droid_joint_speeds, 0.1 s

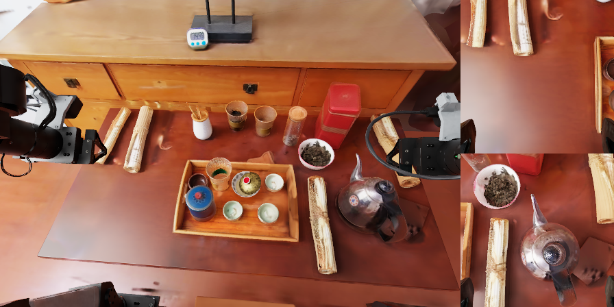R joints -9 76 94 -77 -6 -9, 295 -342 286, 52 1 -85, 2 -100 0, 91. L joints 13 79 97 -82 7 11, 289 355 280, 46 -2 -89, 0 -100 2, 91. Camera 13 -1 698, 56 6 -83, 6 -100 -3

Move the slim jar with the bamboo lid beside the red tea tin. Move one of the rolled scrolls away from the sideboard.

[0.33, -0.01, -0.39, 0.62, 0.16, 0.27, 0.09, 0.10, 0.27, -0.12, 0.35, 0.03, 0.14, 0.14]
